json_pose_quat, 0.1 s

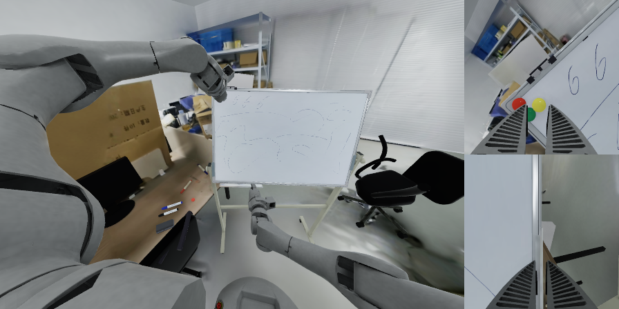R 643 70 -6, 92 18 -36, -37 2 -93, 15. L 799 256 522, 91 17 -37, -16 -69 -71, 34. Base. Head 12 36. Camera 49 37 674, 79 20 -58, 19 -98 -8
{"right": {"position": [0.643, 0.070, -0.006], "rotation": [0.452, -0.612, 0.551, -0.343], "gripper": 0.015}, "left": {"position": [0.799, 0.256, 0.522], "rotation": [0.282, -0.780, 0.276, -0.486], "gripper": 0.034}, "base": [0.000, 0.000, 0.000], "head": [0.204, 0.627]}

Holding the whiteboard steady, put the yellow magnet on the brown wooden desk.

{"right": {"gripper": 0.007}, "left": {"position": [0.800, 0.256, 0.523], "rotation": [0.283, -0.778, 0.277, -0.487], "gripper": 0.035}}
